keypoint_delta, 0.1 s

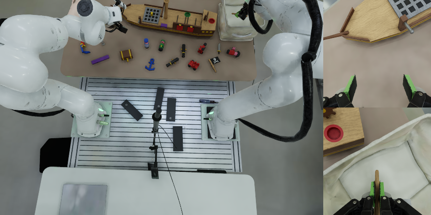R 457 876 790, -27 90 35, 50 -18 85, 10. L -234 893 720, 20 86 48, 80 14 -59, 87. Camera 1003, 1 97 25, 100 -1 0

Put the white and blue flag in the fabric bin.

R510540532497497504493505484
